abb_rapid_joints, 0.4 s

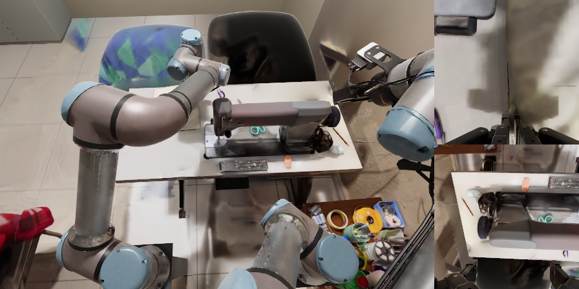R joints 45 -128 111 -95 -71 -40, 371 -336 425, 49 -2 -87, 0 100 -2, 88. L joints 66 -45 69 -113 -90 -24, 747 99 45, 0 0 -100, -3 100 0, 9. Camera 2 41 889, 48 -3 -88, -5 -100 0
T_ROB_R: MoveAbsJ [45.5,-127.7,111.2,-95.5,-71.0,-40.5], vmax, fine, tool0;
T_ROB_R: g_MoveTo 87.5;
T_ROB_L: MoveAbsJ [66.4,-44.8,69.0,-113.4,-90.0,-24.4], vmax, fine, tool0;
T_ROB_L: g_MoveTo 8.6;

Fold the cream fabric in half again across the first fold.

T_ROB_R: g_MoveTo 87.6;
T_ROB_L: MoveAbsJ [66.2,-44.5,69.4,-113.9,-90.0,-24.6], vmax, fine, tool0;
T_ROB_L: g_MoveTo 0.0;
